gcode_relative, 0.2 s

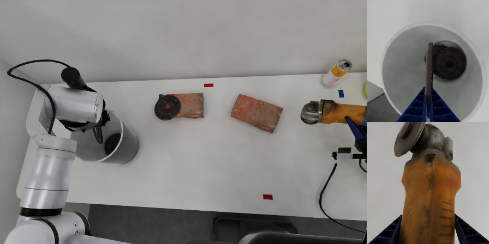R 404 -212 213, 74 63 23, -62 51 60, 65. L 350 612 292, 16 38 -91, 32 -89 -32, 6. Camera 152 197 924, 31 16 -94, 4 -99 -16

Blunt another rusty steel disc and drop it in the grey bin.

T1 G91 G1 X-4.9 Y-0.2 Z3.7 A-0.9 B-2.0 C1.7 S22.8
T2 G91 G1 X-11.4 Y21.8 Z-46.1 A-1.4 B1.8 C2.9 S0.0
